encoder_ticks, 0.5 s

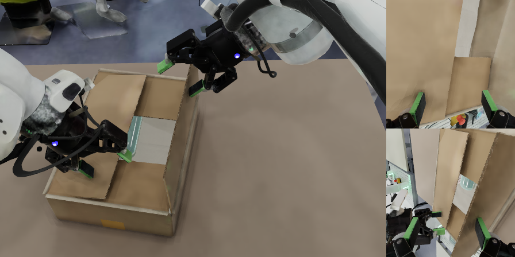R joints 38 -3 -17 -120 57 121 -11, 497 -58 227, -5 76 -64, 3 -64 -77, 87. L joints -40 -19 3 -147 -37 143 -11, 359 65 135, 1 -49 -87, 5 -87 49, 86. Camera -99 -88 826, 62 -1 -78, -1 -100 0
2476,2019,1856,680,2695,3430,1926,87,1595,1835,2085,378,1628,3674,1918,86

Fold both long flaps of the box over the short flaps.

2474,2021,1859,681,2694,3432,1927,87,1590,1843,2086,372,1612,3692,1932,87
